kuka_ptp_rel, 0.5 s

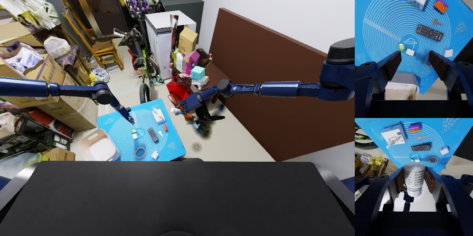R joints -23 67 -60 147 36 79, 478 3 327, -3 74 -68, -96 -20 -18, 35. L joints 24 40 -95 -83 53 -20, 448 338 244, 3 -9 -100, -61 -79 5, 54. Torso joints 12. Base. Camera 22 1 947, 54 0 -84, 0 -100 1

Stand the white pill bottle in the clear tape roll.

R: GRIP(29.7)
L: PTP_REL {A1 -0.52, A2 0.18, A3 -0.61, A4 0.96, A5 -0.81, A6 0.07}
L: GRIP(55.6)
SET_base({forward 1.0, left -2.9, turn_left -0.54})
